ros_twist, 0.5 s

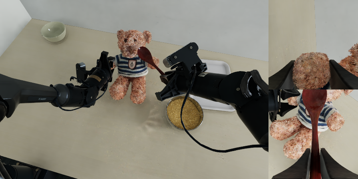R 370 -73 228, 46 55 -70, 76 -65 -1, 12. L 457 146 109, 91 -5 -42, 41 -7 91, 42. Camera 101 -42 628, 45 11 -88, 25 -97 0

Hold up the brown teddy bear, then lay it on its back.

right_twist: {linear: {x: 0.000, y: 0.000, z: 0.000}, angular: {x: 0.00, y: 0.00, z: 0.00}}
right_gripper: {position: 0.000}
left_twist: {linear: {x: 0.006, y: 0.006, z: 0.020}, angular: {x: 0.01, y: 0.00, z: 0.28}}
left_gripper: {position: 0.000}
